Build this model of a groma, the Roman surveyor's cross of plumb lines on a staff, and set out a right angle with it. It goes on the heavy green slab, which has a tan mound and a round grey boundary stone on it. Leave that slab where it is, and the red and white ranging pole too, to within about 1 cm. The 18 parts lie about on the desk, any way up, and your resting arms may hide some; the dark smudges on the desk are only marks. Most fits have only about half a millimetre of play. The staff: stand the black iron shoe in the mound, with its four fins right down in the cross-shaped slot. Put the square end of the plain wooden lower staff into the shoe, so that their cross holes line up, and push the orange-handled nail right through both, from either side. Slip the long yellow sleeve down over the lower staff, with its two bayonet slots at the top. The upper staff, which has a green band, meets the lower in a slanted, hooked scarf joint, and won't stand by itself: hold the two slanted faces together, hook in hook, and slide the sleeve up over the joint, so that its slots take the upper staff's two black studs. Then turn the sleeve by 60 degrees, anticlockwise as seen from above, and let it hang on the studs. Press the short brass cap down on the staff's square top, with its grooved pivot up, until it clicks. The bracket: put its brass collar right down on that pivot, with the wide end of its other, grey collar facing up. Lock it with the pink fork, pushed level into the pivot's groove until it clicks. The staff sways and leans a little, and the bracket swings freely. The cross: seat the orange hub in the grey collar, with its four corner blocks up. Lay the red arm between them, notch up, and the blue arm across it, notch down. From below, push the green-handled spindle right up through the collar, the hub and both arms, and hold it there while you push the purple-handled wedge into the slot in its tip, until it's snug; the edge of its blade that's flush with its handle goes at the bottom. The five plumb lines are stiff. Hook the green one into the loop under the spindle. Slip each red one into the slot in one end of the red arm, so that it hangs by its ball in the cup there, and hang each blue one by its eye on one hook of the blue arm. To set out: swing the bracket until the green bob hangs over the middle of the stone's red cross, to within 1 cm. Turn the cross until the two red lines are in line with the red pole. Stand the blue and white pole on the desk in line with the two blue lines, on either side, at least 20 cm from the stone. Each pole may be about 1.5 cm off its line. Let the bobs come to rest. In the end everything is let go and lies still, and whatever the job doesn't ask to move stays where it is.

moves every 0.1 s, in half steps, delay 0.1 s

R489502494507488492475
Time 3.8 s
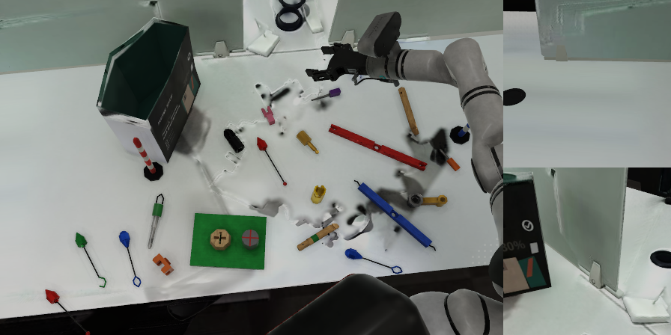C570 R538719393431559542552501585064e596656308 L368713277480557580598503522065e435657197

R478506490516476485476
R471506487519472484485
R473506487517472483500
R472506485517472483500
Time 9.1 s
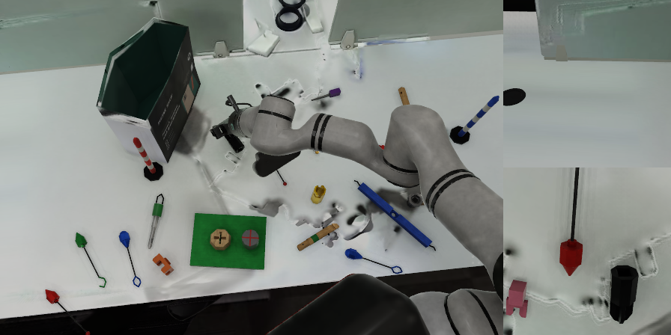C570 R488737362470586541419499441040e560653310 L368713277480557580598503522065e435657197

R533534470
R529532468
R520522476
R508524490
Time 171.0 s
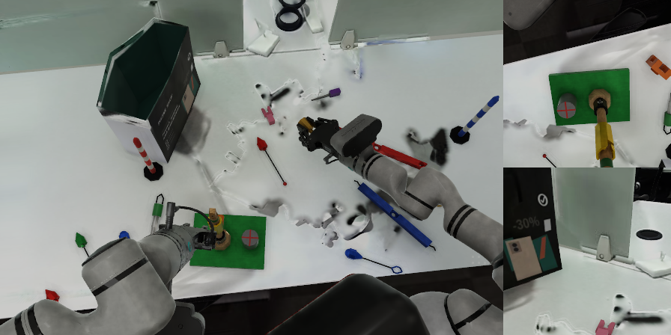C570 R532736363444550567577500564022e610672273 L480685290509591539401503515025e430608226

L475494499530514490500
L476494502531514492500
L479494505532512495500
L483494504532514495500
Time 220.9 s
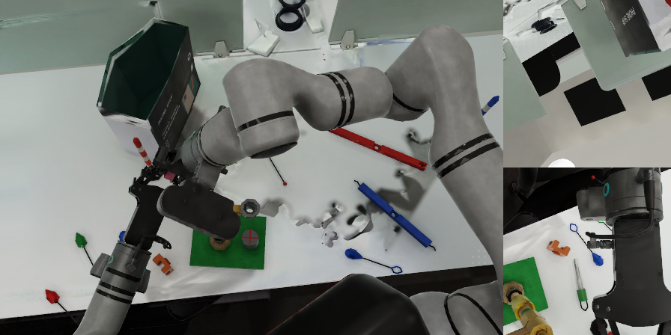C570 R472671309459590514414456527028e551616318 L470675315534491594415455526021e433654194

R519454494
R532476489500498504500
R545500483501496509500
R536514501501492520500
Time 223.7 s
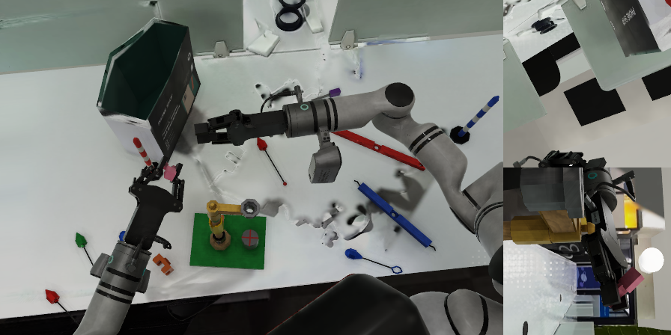C570 R480673327401500483500400500028e591668297 L470675315534491594415455526021e432654194

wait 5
L482496514488494491490
L461492528476490480490
L454484532472488477490
L454486530471488480490
L460488527474488479490
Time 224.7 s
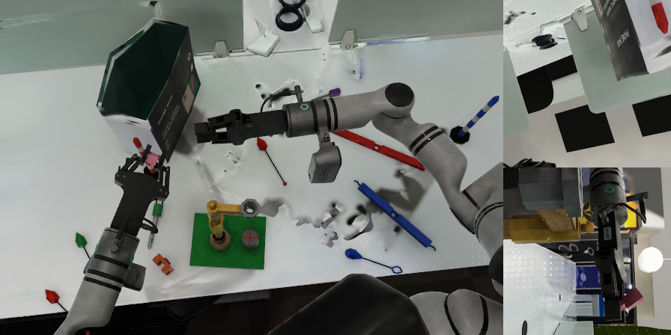C570 R480672327401500484500400500028e591668297 L462674321526504597408472526021e430650194

L460490527474488479490
L463494524472488477490
L464490523475486476490
L468496518475486476490
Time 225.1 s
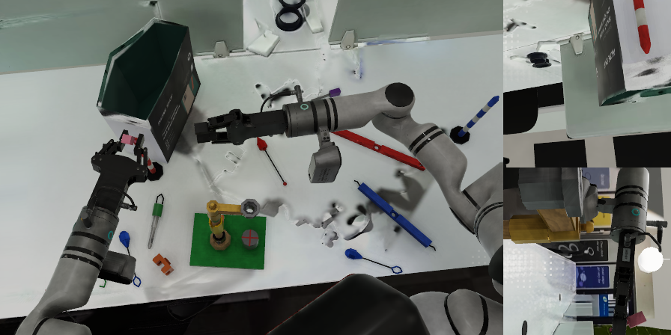C570 R480672327401500484500400500028e591668297 L454673326519518597403490521021e428647195

L473502513475486476490
L474502512477486476490
L477498510479486477490
L476502508477484476490
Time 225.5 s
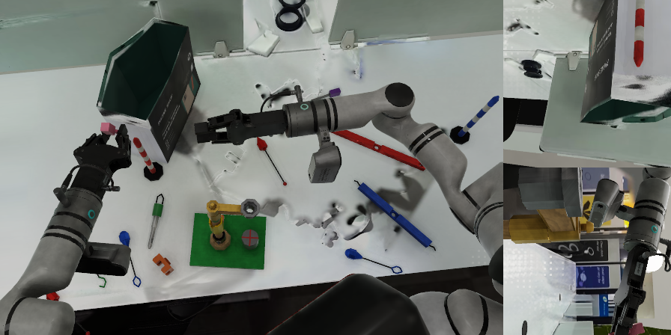C570 R480672327401500484500400500028e591668297 L446673329512534593401515507021e430650200

L478500507477484476490
L479500505478484479490
L480498503480482480490
L485500501481482478490
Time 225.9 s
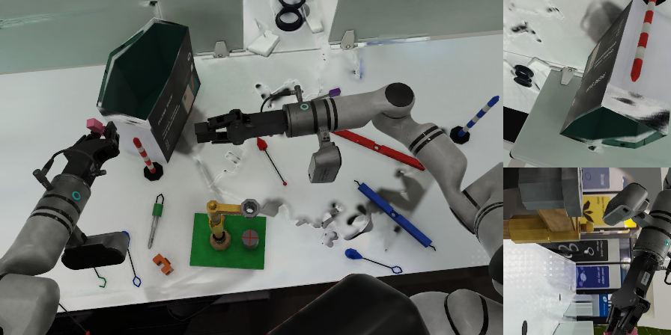C570 R480672327401500484500400500028e591668297 L441674330508548587406533490021e429646207

L487500499479482477490
L491502496479482477490
L493498495481482478490
L497502492481482476490
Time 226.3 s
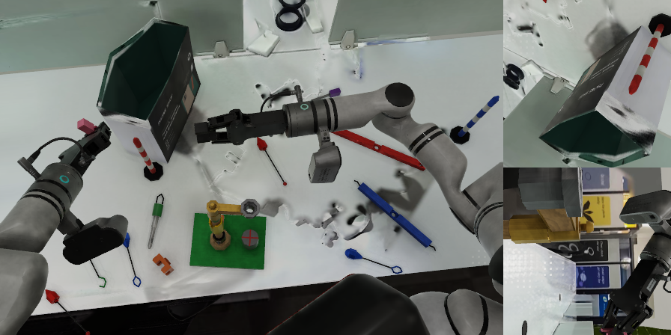C570 R480672327401500484500400500028e591668297 L438675329505560580416546470021e428640213

L498500493481482476490
L504502491481482476490
L508500490481482476490
L511502487481480478490
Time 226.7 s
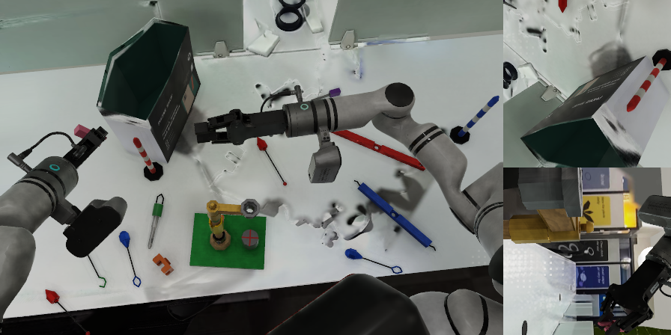C570 R480672327401500484500400500028e591668297 L438677327507570571432555452021e428635218

L514500486481480478490
L518502486481482478490
L519502484481482476490
L526500482481482476490
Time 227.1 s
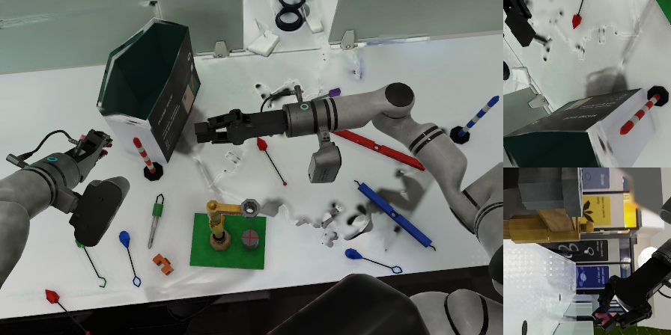C570 R480672327401500484500400500028e591668297 L440678324509578562449557436021e429631223

L527502480479480477490
L533502480479482477490e515492527
L536504477479484477490e516496525
L542506475479484477490
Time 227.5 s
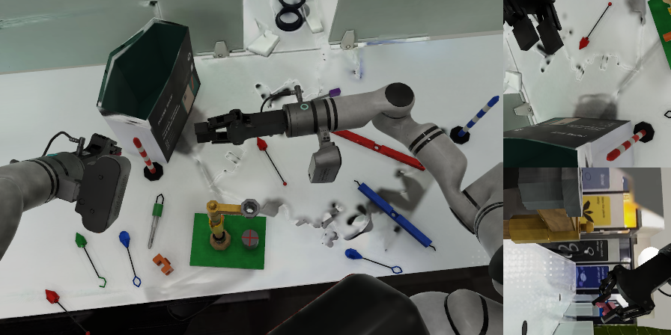C570 R480672327401500484500400500028e591668297 L446679318516585550473552419021e432628228

L544504474479482477490
L549506474477482476490
L549506472477484476490
L553506469476486478490
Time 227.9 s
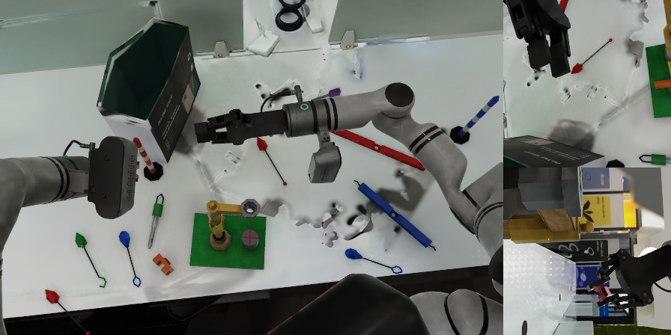C570 R480672327401500484500400500028e591668297 L454681312525589538494540409021e434626233

L553508467474486477490
L557510464474486477490
L557510462474486479490
L535506477485494488490
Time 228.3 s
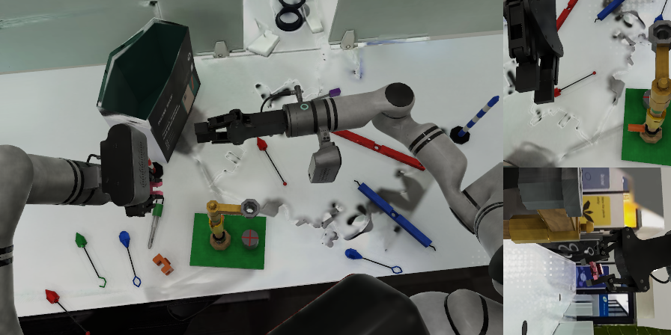C570 R480672327401500484500400500028e591668297 L465683305536590524511521403021e437626236

L531504482489496489490
L535506477483492487490
L535508477485494488490
L527504485490496492490
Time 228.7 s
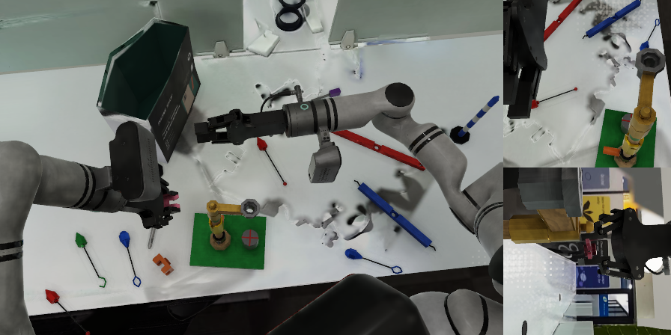C570 R480672327401500484500400500028e591668297 L471684300542589517518510402021e438627237

L525502490493498495490
L523502496495498496490
L520502497
L518500498499500497490
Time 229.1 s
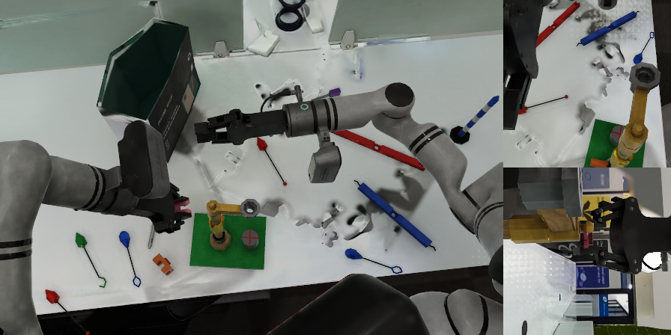C570 R480672327401500484500400500028e591668297 L475685298545588513521504402021e439628238

L518500498
L518502498497500497490
L518502498
L511500500
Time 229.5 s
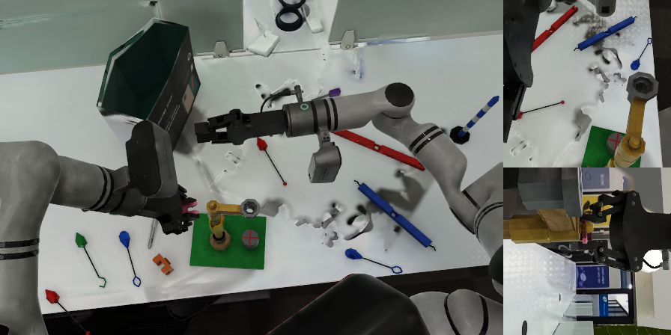C570 R480672327401500484500400500028e591668297 L479685298547588512522502403021e440629238

L506500500
hold
hold
L507498503500502500490
L514498503498504499490
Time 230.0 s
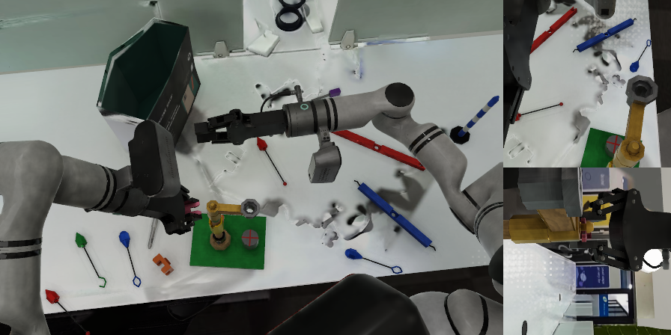C570 R480672327401500484500400500028e591668297 L480685298547588512522501402021e441629239

L514500503
L510500502
L508500501
L510500502
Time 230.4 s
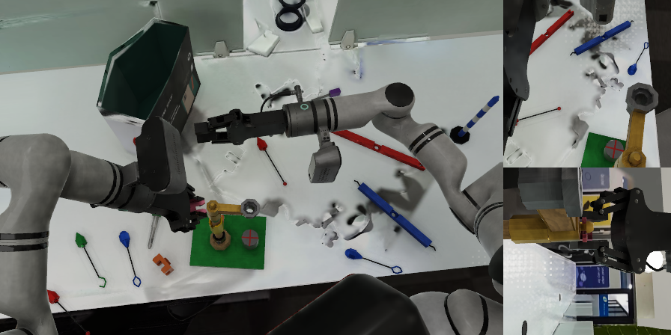C570 R480672327401500484500400500028e591668297 L482685298547587510521500402021e442629240

L510500502
L510500502
L506500500
hold
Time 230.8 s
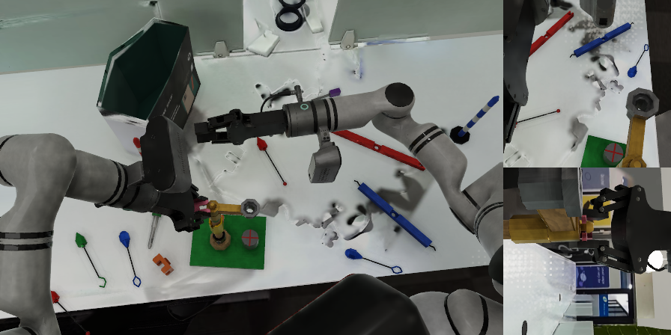C570 R480672327401500484500400500028e591668297 L483685299548587510521500402021e442629241

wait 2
L504502501
L506502502
L506500502
L504500501
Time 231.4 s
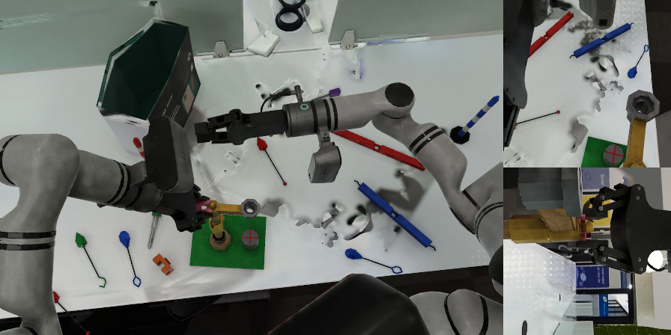C570 R480672327401500484500400500028e591668297 L484685299548587510521500402021e443629241

L504500501
hold
L504500501
L504500501
hold
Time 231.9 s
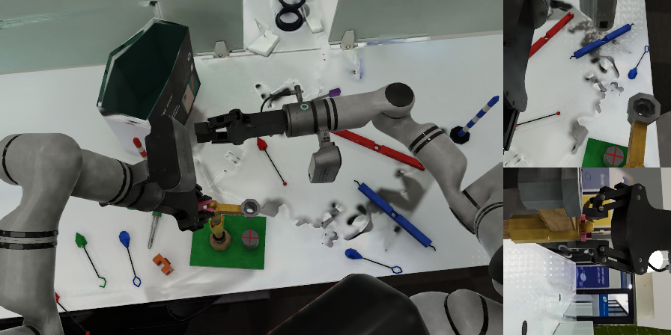C570 R480672327401500484500400500028e591668297 L485685299548587510521500402021e443629241

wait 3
L506500502
L508500501
L510500502
L510500502
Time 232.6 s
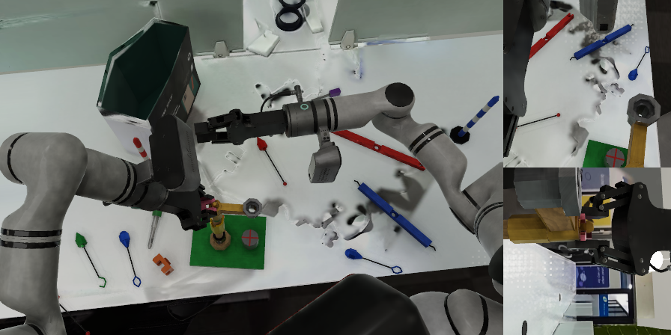C570 R480672327401500484500400500028e591668297 L486685299547588510521500402021e443629241

L510500502
L512500502
L515500501
L516500502
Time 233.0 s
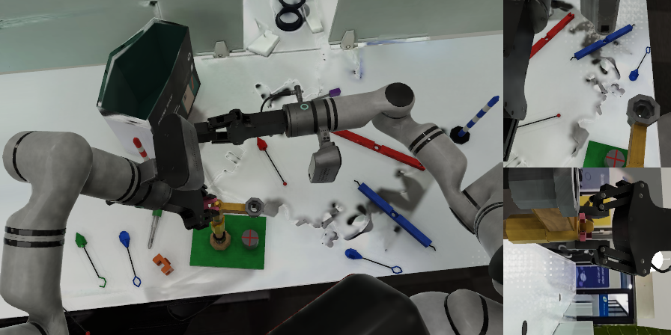C570 R480672327401500484500400500028e591668297 L487685300547588510521500402021e444629242

L518500503
L518500503
L513500501
L509500499
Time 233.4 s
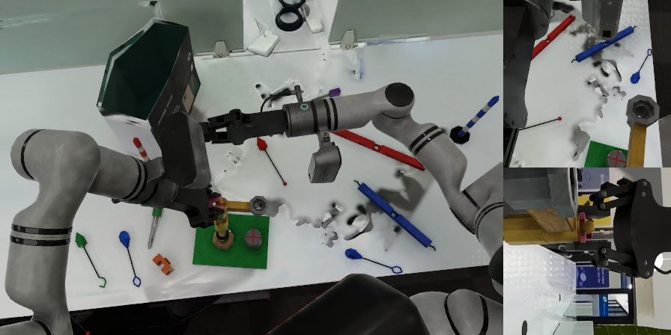C570 R480672327401500484500400500028e591668297 L489685300547588511521501402021e445630242

L507500498
L507500498
L507500498
L507500498
L505500498
L505500498
L505500498
L505500498
L505500498
L505500498
L505500498
L505500498
L505500498
L504500500
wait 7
L505500498
L509500499
L509500499
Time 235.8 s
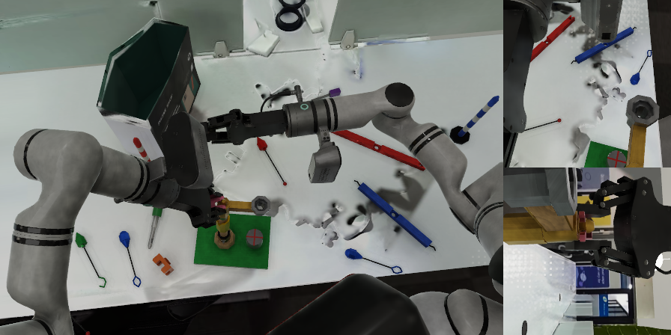C570 R480672327401500484500400500028e591668297 L490685300547588511521501402021e445630243

L505500498
L503500497
hold
hold
